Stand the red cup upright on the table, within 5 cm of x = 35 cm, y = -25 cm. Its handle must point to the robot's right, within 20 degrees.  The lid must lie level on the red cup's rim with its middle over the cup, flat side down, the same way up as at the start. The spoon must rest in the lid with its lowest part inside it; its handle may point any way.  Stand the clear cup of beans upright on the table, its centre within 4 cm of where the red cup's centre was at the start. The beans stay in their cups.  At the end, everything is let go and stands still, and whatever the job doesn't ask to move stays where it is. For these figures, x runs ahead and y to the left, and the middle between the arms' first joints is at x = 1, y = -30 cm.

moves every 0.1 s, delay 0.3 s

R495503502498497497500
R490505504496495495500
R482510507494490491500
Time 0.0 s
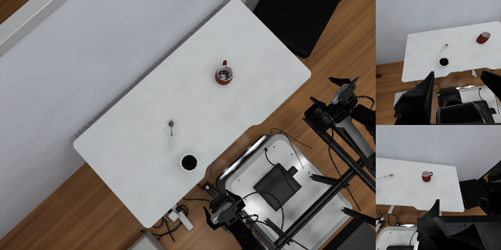C585 R632755310449562560569487572100 L526752202455570555581505559100

R474512510492487488500
R469514511492484486500
R467515512492483486500
R465514513494483487500
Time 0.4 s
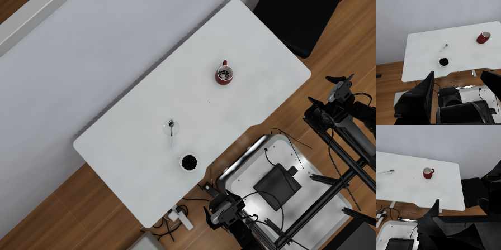C585 R629757311450569553563487576100 L526752202455570555581505559100

R463513514494482488500
R461511515496482489500
R461511516497482489500
R460512516497482489500
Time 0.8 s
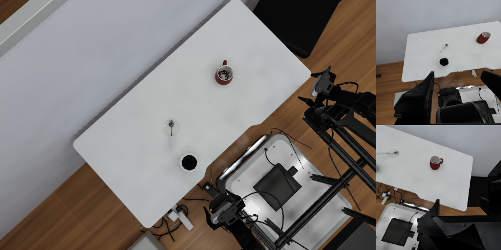C585 R620764314456583536545486588100 L526752202455570555581505559100

R460513516498482490500
R460513515498482491500
R461513515499482491500
R461514515499482491500
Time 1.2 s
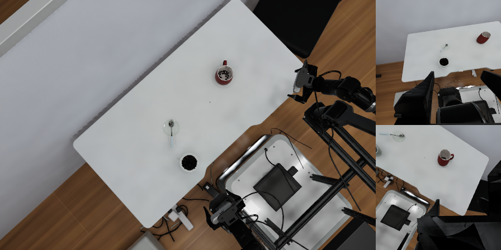C585 R608769318464590522525487596100 L526752202455570555581505559100

R461515515499482492500
R461514515500482493500
R461514515500482493500
R461515515500483493500
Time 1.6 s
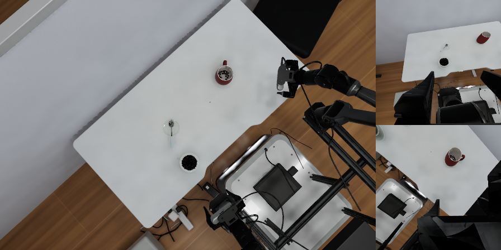C585 R597775323472595512504489599100 L526752202455570555581505559100

R461515515501482493500
R463516514501482493500
R465517513500482493500
R467517513500482493500
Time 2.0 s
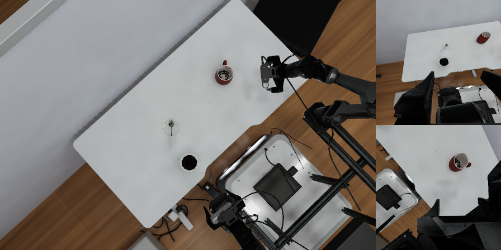C585 R584780328478597506484490598100 L526752202455570555581505559100

R468517513501481493500
R468517513501481493500
R468518513501481493500
R468518512502481494500
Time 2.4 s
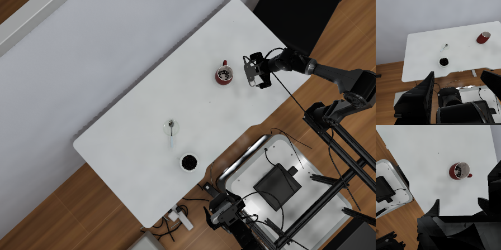C585 R572785332483599503465492593100 L526752202455570555581505559100

R468518512502482495500
R469519512502482495500
R472519511502483495500
R482515507502487496500
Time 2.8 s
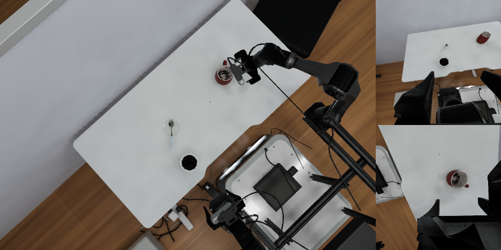C585 R560791337488599501447492584100 L526752202455570555581505559100

R488515505501489495500
R491516504500490495500
R492516503500490495500
R494515502500491495500
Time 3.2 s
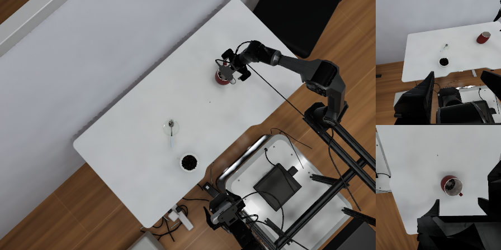C585 R550797341490599502434492575100 L526752202455570555581505559100

R496511501500493496500
R498509500500495496500
R500509500500495496500
R501510500500495496500
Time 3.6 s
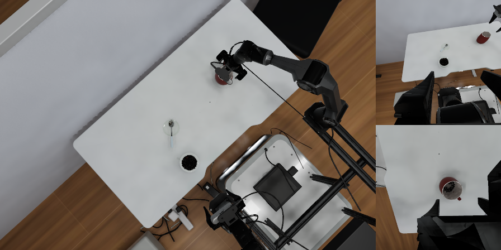C585 R547802342493600501427494568100 L526752202455570555581505559100

R501510499500495496500
R501510499500495496500
R502507499500496496500
R502504499500497497500
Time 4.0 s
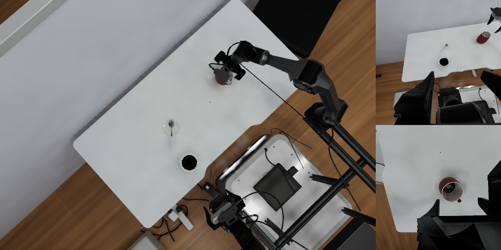C585 R546804342496600501424496565100 L526752202455570555581505559100

R502502499
R502502499
R502502499
R502502499
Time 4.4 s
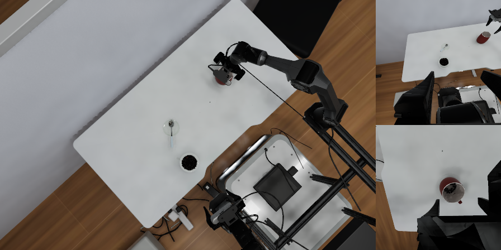C585 R546806342498600501422498563100 L526752202455570555581505559100

R501501500
hold
hold
hold
hold
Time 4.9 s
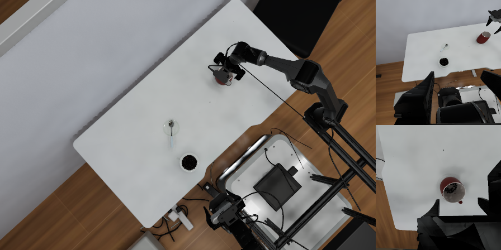C585 R546806342499600501421499562100 L526752202455570555581505559100

R501508501
R502516503
R502527504
R502533504
R502530504
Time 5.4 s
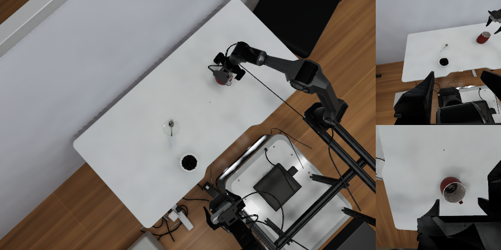C585 R547807342500600500421499562100 L526752202455570555581505559100

R501526504
R500521504
R500517504
R501515503
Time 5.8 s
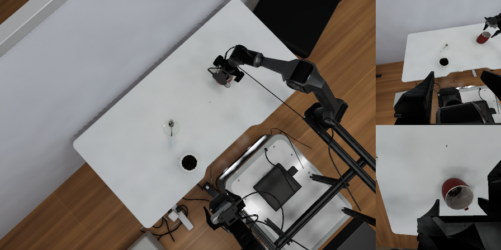C585 R547816342501600500421501561100 L526752202455570555581505559100

R501513503
R501512503
R501511503
R501511503
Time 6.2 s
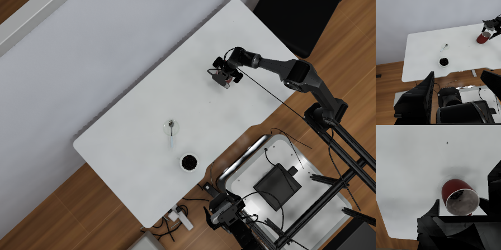C585 R547821342500600500421500561100 L526752202455570555581505559100

R501511503
R501508503
R501505503
R501503503
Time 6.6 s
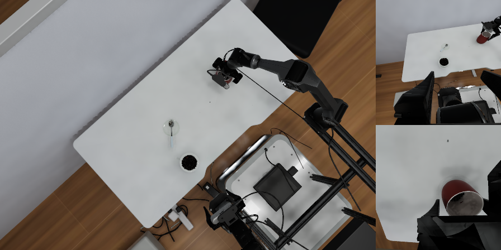C585 R547824342500600500421500561100 L526752202455570555581505559100

R501502503
R501502502
R501501502
hold
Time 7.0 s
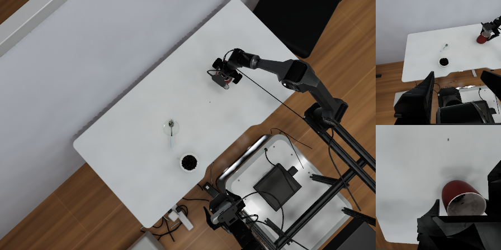C585 R547825342500600500421500561100 L526752202455570555581505559100

hold
hold
hold
hold
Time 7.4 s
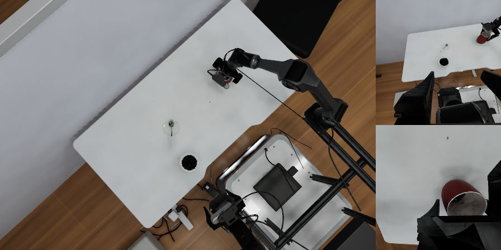C585 R547826343500600500421500561100 L526752202455570555581505559100

R500500499499500500460
R500500499499500500460
R500500499499500499460
R501500500500500499460
R500500500500500500460
R500493500500503500490
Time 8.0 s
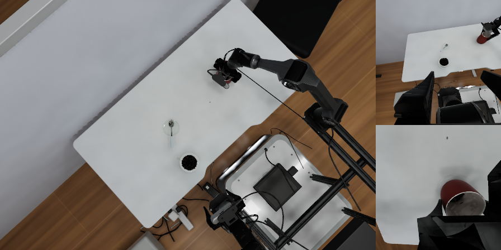C585 R547826343499600501421499561087 L526752202455570555581505559100

R500486499499506500490
R499477494499510500490
R497469488500512500490
R489468477500512501490
R482470468501512503490
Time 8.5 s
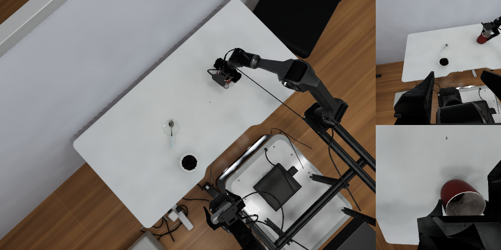C585 R548826343500600500423500564087 L526752202455570555581505559100

R478476460501511503490
R479481457501511502490
R480484458501512502490
R481485459501512503490
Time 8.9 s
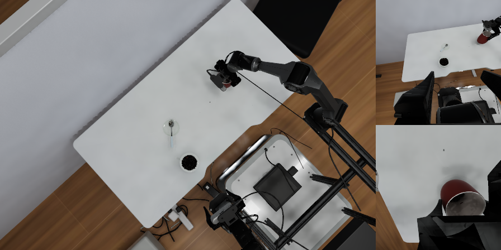C585 R546820336502600499433502574087 L526752202455570555581505559100

R481485460501513503490
R480485460501513503490
R479485460501513503490
R478484460500512503490
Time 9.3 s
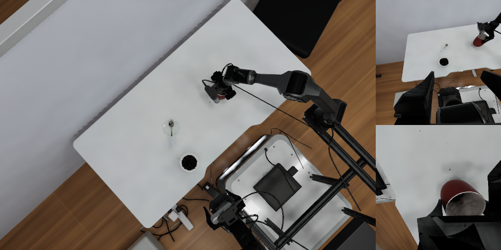C585 R541820321502600498443503582087 L526752202455570555581505559100

R476485460500512504490
R477487459500513504490
R478491458500513503490
R479492458500513502490
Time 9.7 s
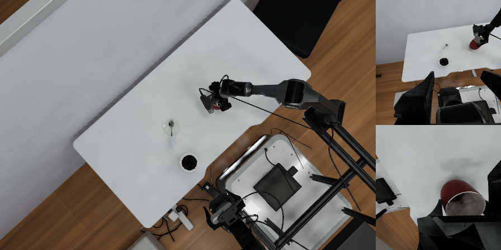C585 R537819308503600499454502589087 L526752202455570555581505559100

R484491471500509503490
R485493475500508503490
R486496479499508503490
R485497479499508503490
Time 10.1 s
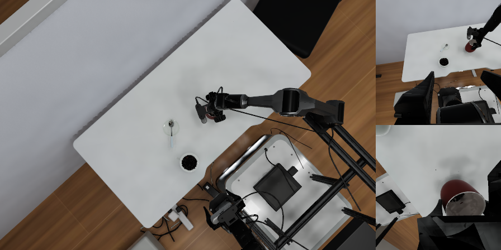C585 R532820295502600499466501594087 L526752202455570555581505559100

R488495483499506503490
R490496487499505503490
R490497491500506503490
R490498493500506504490
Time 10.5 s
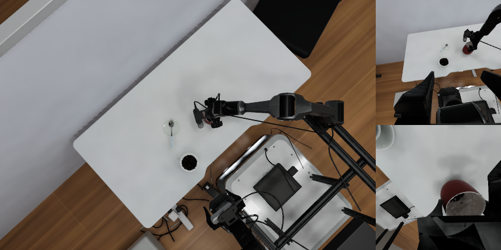C585 R530823290502600500474501597087 L526752202455570555581505559100

R490497493499505504490
R490495493499503504490
R489497494499503504490
R490499494500504504490
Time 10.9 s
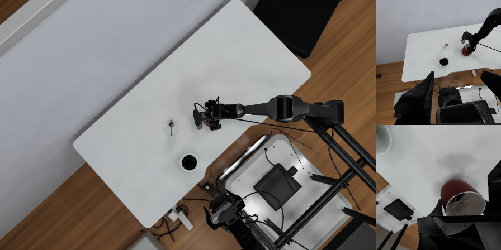C585 R530825288504600500480501598087 L526752202455570555581505559100

R490502495500504504490
R492501495499503503490
R492501495499501503490
R493501495
